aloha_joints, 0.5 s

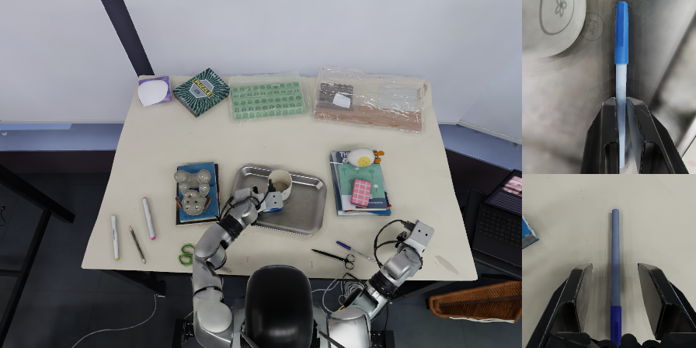R joints -27 -18 -49 -3 -18 69 25, 279 -408 29, 62 -42 -66, -55 -83 0, 36. L joints -74 25 -58 32 2 47 -64, 365 55 20, 16 -21 -96, -98 -18 -12, 8. Camera -29 23 1052, 45 3 -89, 2 -100 -2
[-1.299, 0.441, -1.015, 0.564, 0.037, 0.827, -1.124, 0.10, -0.469, -0.308, -0.859, -0.058, -0.311, 1.206, 0.442, 0.45]

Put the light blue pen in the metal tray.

[-1.308, 0.436, -1.021, 0.564, 0.040, 0.822, -1.125, 0.06, -0.469, -0.308, -0.859, -0.058, -0.311, 1.206, 0.442, 0.44]
